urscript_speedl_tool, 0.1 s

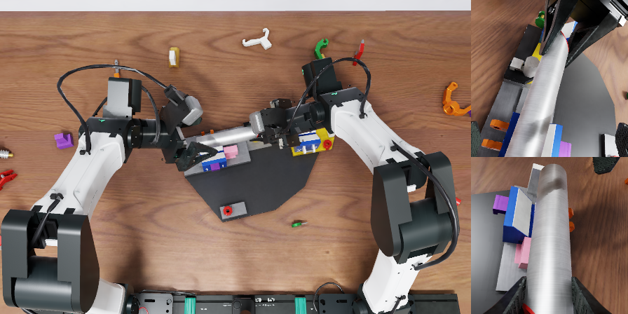R 42 798 330, -82 57 -1, -21 -29 93, 30. L -64 761 306, 83 53 18, 38 -29 -88, 93. Camera 908, 0 95 32, 100 0 0

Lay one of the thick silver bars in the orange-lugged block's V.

speedl(in_tool([-0.022, -0.007, 0.025, -0.01, 0.03, -0.01]), a=5) # right
rq_move(255) # right
speedl(in_tool([0.000, 0.000, 0.000, 0.00, 0.00, 0.00]), a=5) # left
rq_move(3) # left
